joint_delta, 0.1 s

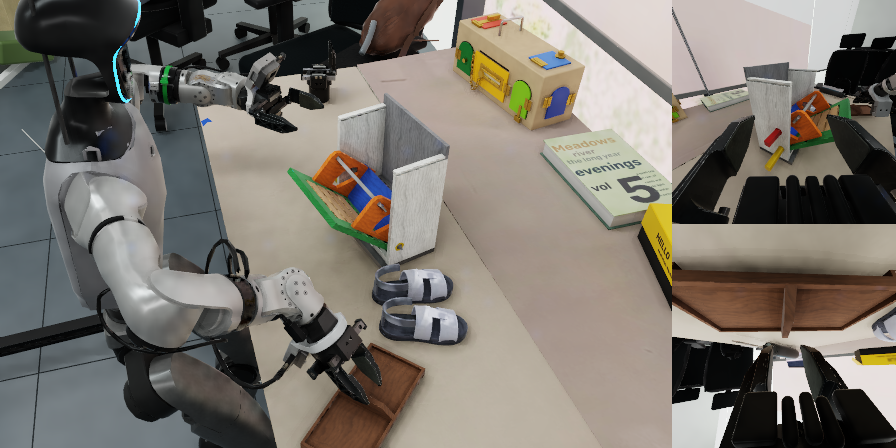R joints -67 -86 94 -20 -50 20 56, 302 -303 55, 51 -46 -73, 68 74 0, 30. L joints 5 69 -1 -15 -67 -5 -31, 301 167 183, 72 -69 2, -69 -72 0, 79. Camera 159 -756 767, 16 73 -67, 98 -21 0

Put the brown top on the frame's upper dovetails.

R501500501498499503500501 L500500500500500500500501
